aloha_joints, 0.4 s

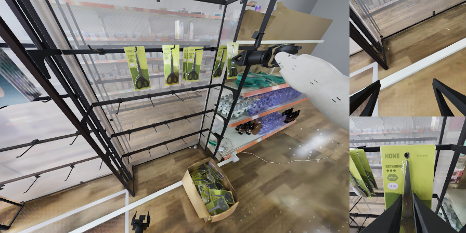R joints -67 -68 40 96 -86 -36 -8, 736 -394 1197, 95 28 -12, 28 -96 -3, 19. L joints 8 6 -3 -7 -19 -53 -14, 397 294 147, 93 -2 -37, -14 -95 -28, 89. Torso joints -530. Base. Head -9 35. Camera 158 51 1257, 80 -13 -58, -17 -99 -1
[0.131, 0.102, -0.057, -0.118, -0.331, -0.924, -0.247, 0.99, -1.176, -1.181, 0.699, 1.672, -1.510, -0.623, -0.143, 0.21, -0.530, 0.000, 0.000, 0.000, -0.155, 0.618]

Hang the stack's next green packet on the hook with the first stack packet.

[0.131, 0.102, -0.057, -0.118, -0.331, -0.924, -0.247, 0.99, -1.187, -1.158, 0.709, 1.646, -1.496, -0.631, -0.136, 0.00, -0.530, 0.000, 0.000, 0.000, -0.155, 0.616]
